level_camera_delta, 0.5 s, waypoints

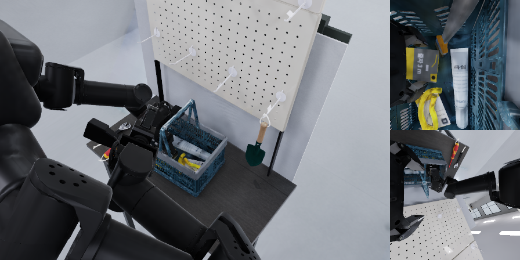R -141 649 606, 2 35 94, 45 -84 31, 106. L -126 974 733, 3 100 -2, 82 -4 -58, 88. Camera 1013, 0 75 66, 100 0 0

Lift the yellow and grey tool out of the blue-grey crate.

R500500500500500500501 L501504499500500500496
